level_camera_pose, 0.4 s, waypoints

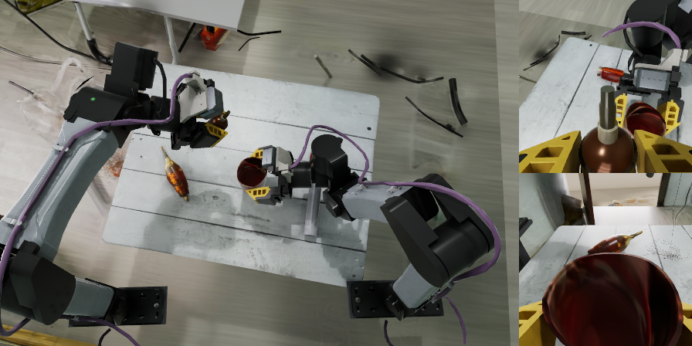R -6 781 211, -97 23 5, 6 5 100, 65. L -65 637 273, 84 54 8, 12 -5 -99, 33. Camera 874, 1 96 27, 100 -1 0
R499695303403523505506505600065 L484659318584554508512495401033

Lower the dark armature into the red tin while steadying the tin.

R495699307403521510511499599024 L490643308597523498498500400000
